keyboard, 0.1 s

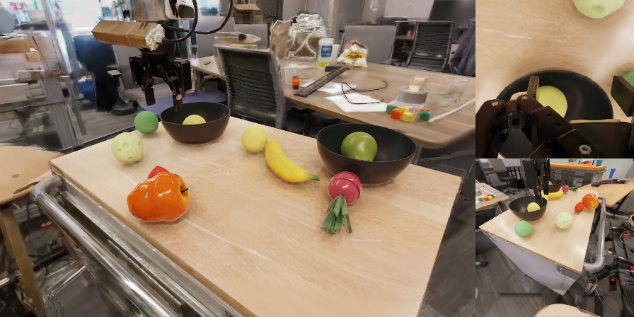R -167 191 613, -3 100 0, -88 -3 48, 74. Camera 292, -2 47 88, 100 3 0

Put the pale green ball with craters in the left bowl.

> a10 r1 s8 z13
